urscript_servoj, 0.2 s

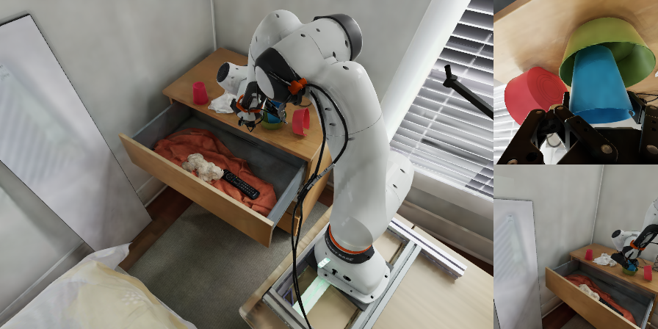R joints 5 32 -25 -114 -44 135 123, 530 -314 82, -19 -64 -74, 96 -27 -1, 73. Camera -41 436 888, 44 -44 -78, -71 -70 0
servoj([0.0823, 0.5626, -0.4294, -1.9833, -0.7629, 2.3547, 2.1416])
rq_move(44)

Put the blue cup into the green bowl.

servoj([0.0774, 0.6046, -0.4259, -1.9561, -0.7738, 2.3994, 2.1575])
rq_move(159)
